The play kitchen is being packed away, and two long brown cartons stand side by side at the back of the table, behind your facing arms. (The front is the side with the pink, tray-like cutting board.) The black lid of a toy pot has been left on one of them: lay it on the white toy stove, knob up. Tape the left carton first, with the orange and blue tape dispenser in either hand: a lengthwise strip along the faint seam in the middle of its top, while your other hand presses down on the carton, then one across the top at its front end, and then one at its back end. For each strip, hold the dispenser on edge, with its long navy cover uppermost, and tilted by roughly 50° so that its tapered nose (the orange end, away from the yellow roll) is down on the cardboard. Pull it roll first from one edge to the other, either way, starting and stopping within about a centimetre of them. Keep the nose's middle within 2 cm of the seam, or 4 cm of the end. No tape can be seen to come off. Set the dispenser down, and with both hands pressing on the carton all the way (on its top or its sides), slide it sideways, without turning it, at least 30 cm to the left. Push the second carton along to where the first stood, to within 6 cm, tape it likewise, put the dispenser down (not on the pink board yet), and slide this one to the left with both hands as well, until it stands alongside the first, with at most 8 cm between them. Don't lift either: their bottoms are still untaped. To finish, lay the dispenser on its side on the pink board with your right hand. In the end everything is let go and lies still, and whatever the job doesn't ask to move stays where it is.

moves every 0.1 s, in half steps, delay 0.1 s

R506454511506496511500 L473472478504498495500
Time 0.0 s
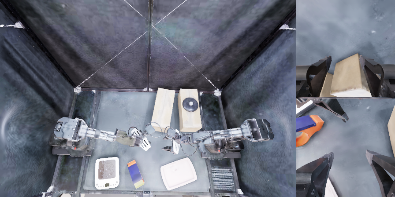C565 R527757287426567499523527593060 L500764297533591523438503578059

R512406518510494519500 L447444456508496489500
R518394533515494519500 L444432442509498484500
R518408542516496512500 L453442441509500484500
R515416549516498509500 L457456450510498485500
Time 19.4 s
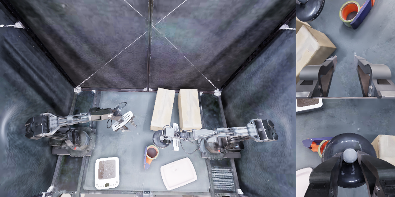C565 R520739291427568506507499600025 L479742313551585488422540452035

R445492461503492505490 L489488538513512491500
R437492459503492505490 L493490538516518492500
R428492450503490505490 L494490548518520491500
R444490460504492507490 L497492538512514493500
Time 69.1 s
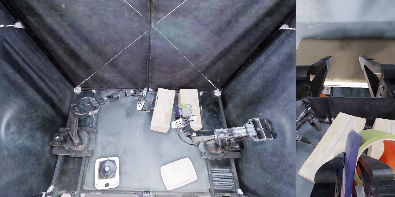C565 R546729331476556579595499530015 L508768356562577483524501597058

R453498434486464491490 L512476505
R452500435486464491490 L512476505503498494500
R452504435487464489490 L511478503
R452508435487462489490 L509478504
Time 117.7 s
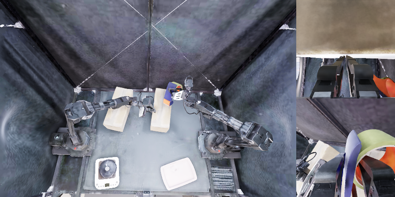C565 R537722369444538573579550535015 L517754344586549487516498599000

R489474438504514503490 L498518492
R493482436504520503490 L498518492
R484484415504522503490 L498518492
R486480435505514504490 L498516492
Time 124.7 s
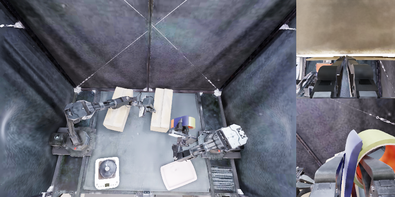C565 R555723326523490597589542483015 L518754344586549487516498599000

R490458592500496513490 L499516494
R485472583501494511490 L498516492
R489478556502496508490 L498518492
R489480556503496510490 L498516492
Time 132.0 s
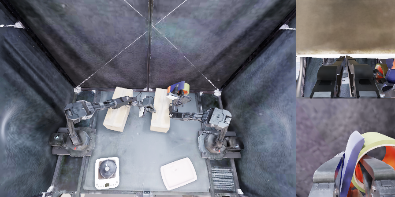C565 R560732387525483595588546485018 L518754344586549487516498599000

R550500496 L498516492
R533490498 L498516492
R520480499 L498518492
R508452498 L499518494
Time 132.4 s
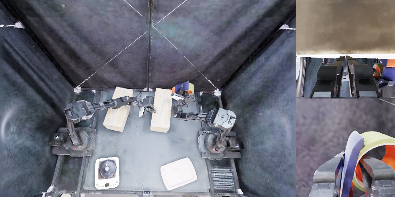C565 R566732387526484595588544483017 L518754344586549487516498599000

R502428499 L498518492
R490416478496498509490 L497516495
R478412459489496513490 L498518492
R468420449487492514490 L498520492
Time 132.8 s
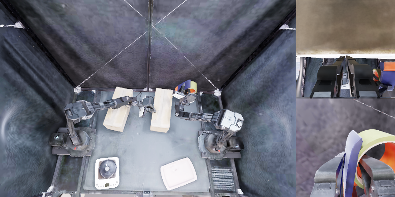C565 R567724385528490595589539478015 L518754344586549487516498599000

R459436436483484511490 L498518492
R460454429479480507490 L497518495
R463462440484482508490 L498516492
R464472437482478505490 L498492492
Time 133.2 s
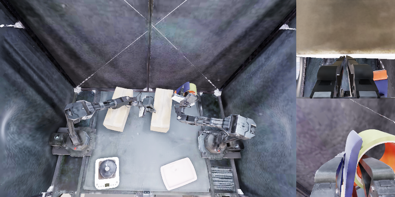C565 R561719374520503598592534480015 L518754344586549487516498599000

R463480431478476501490 L498470492
R472480447484480504490 L499472494
R470486444483478502490 L483468502504502507514
R469490437478474498490 L467468511506502511512
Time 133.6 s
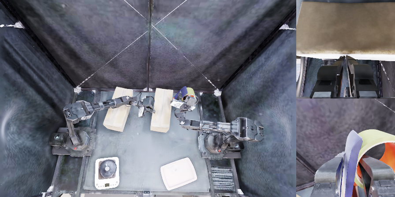C565 R557719365510515598595527486015 L515754343583554485517501599003

R462492425477468494490 L459470524507502512520
R458494422477466494490 L455480542506500515512
R459498424476464493490 L462496552507498517519
R460500426477464494490 L475502554508498516513
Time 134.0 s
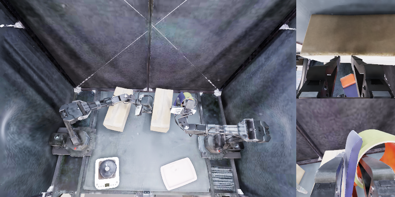C565 R551721352495531595599515501015 L508755346576564485518501598028

R461500428478466493490 L491516548508498514519
R461500428478466493490 L500532543507498517513
R461500428479464491490 L507540535505498518519
R459498427478464493490 L511542526507498517513
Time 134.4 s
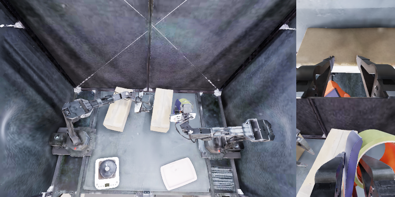C565 R547726340481545587598504519015 L506762352568573487518501598051

R457496428480464493490 L511522517505500509507
R456498426480464493490 L512502510
R456500426480464493490 L512488505
R457498428481464494490 L512484505
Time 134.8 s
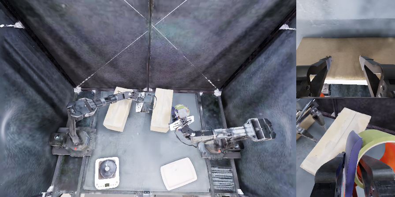C565 R543730330472557577593495537015 L506766354564576488518500598058

R456500426483464493490 L511484503
R456502426482464492490 L506490503
R455506424484464491490 L504490503
R455510424484464491490 L503492501
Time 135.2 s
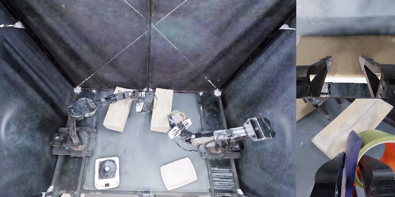C565 R537735317464570562579488560015 L507765354564576489518499598058

R455512424484464491490 L500496500
R454514423483464489490
R454518423483464489490
R457520423484464491490
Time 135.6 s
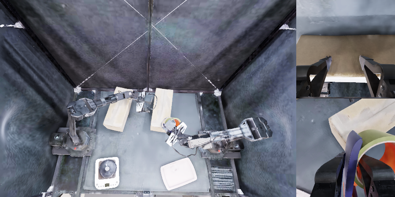C565 R533742305463580547562484577015 L507765354564576489518500598058

R456522422484464491490
R456524422482466492490
R464506445486478499490
R464510446487478498490
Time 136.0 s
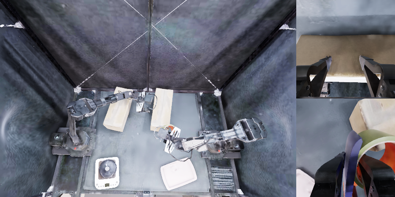C565 R529749295465588533543484589015 L507765354564576489518500598058

R462518441486474496490
R466510450488480499490
R465516448486480499490
R463524443485476497490
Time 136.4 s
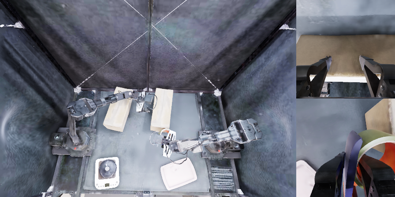C565 R527756288468592523528486595015 L507765354565575489518499598058

R465518448486480499490
R466524453486482499490
R466532453485480497490
R466534457485482497490
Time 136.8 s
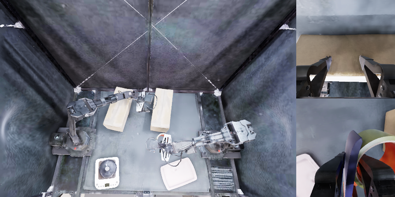C565 R525766281474596512512491599015 L507765354565575489518499598058

R470528469487490498490
R472520477493498499490
R474514482496500502490
R473506483497502504490
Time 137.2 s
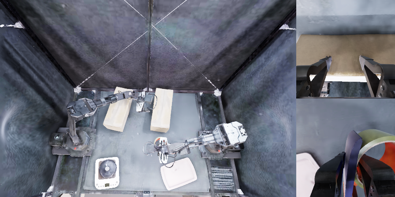C565 R524774278481598507506494600015 L507765354565575489518499598058

R475498484496502505490
R476496485497502506490
R476492485497502506490
R475492484497500506490
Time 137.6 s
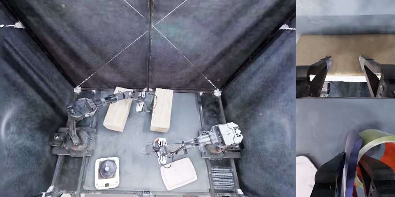C565 R524778278484599507505494600015 L507765354565575489518499598058

R475490484497500506490
R474490482497500506490
R476484485498502508490
R476480485498502508490
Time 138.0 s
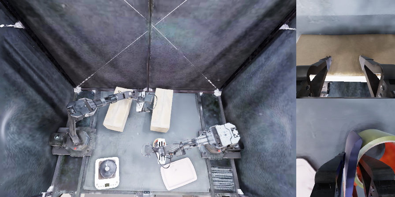C565 R523781278487599507504494600015 L507764354565575489518499598058

R476476485497502511490
R478476485497502511490
R478476485497502511490
R480476484496502509490
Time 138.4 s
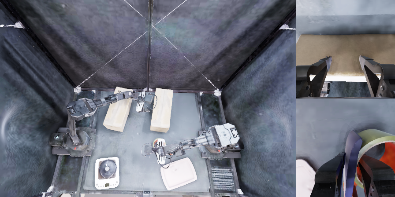C565 R523781278486599507504494600015 L507764354565575489518499598058

R483476489498502508490
R487482493498502505490
R491484496
R495488498
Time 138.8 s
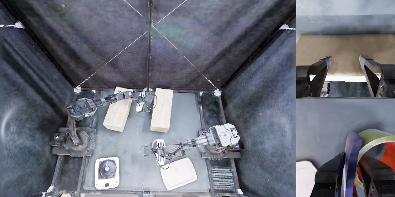C565 R521779276483598506505495600015 L507764354565575489518499598058

R499494498
hold
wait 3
R501518502
R498530501
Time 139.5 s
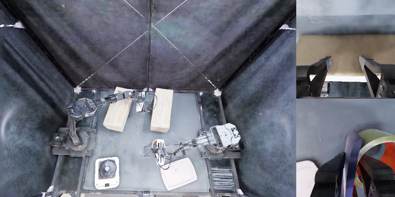C565 R520778276482598506505495600015 L507765354565575489518499598058

R503538501
R508544502
R514538504
R514534504
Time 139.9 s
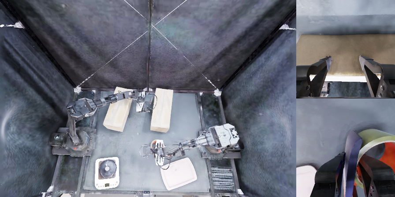C565 R518781275480598505505496600015 L507765354565575489518499598058

R516528505502500495490
R516526505502500495490
R515524503501500493490
R514522504501500493490
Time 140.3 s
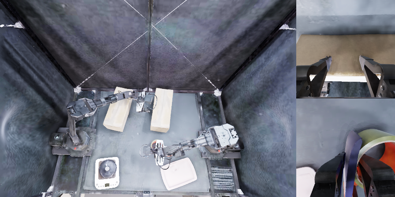C565 R519782275479598505505496600015 L507765354565575489518499598058

R514522504501500493524
R512516505502500495524
R507510505501500497519
R506508503
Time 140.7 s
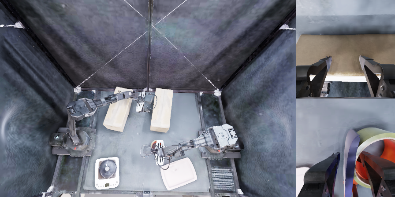C565 R520784276482598505505495600037 L507765354565575489518499598058

R504506503
hold
hold
hold
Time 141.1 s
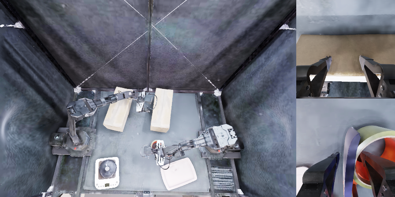C565 R521784276482598506505495600037 L507765354565575489518499598058

hold
R499470498
R498438501
R493412499
R486422496498500505500
R491422509498502510500
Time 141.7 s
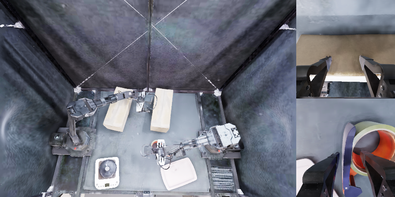C565 R522776276485599506505494600037 L507765354565575489518499598058

R499416519500502513500
R500404530501504518500
R502430524499502512500
R513444536501502511505
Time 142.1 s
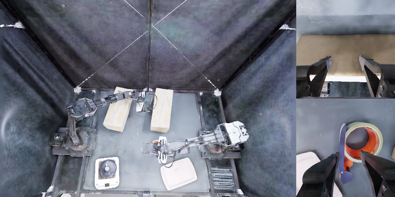C565 R522764279478597506506495600037 L507765354565575489518499598058

R520446550499502512505
R524440562500504513500
R519456549500504509500
R521464548500504509507
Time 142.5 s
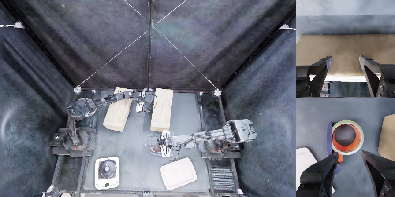C565 R525757289473596507508495600042 L507765354565575489518499598058

R525466555499502512507
R530460568500504513500
R521470552500506509500
R521474552498504510507
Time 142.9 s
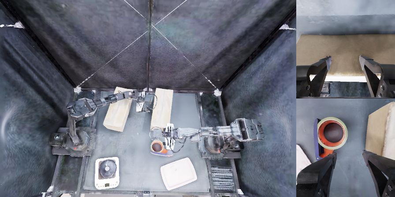C565 R530752299468594508510495599048 L507765354565575489518499598058

R527478558498502510507
R530474573499504512500
R522480554498506510500
R521482552499506512506
